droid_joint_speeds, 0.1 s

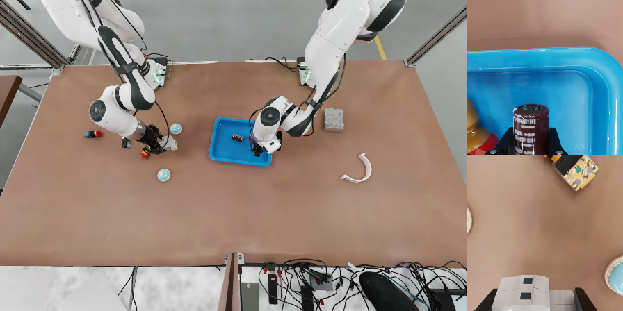R joints 23 9 -6 -136 25 143 75, 467 -339 111, -6 23 -97, -97 -22 1, 68. L joints -28 32 -12 -112 6 143 -123, 469 135 49, -4 -2 -100, 98 -17 -4, 32. Camera 816 24 948, -33 -1 -94, 0 100 -1

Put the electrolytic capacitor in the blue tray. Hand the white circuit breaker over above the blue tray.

[0.13, -0.01, 0.11, -0.03, -0.02, 0.12, 0.39, 0.68, -0.01, 0.09, 0.02, 0.01, -0.01, 0.10, 0.01, 1.00]
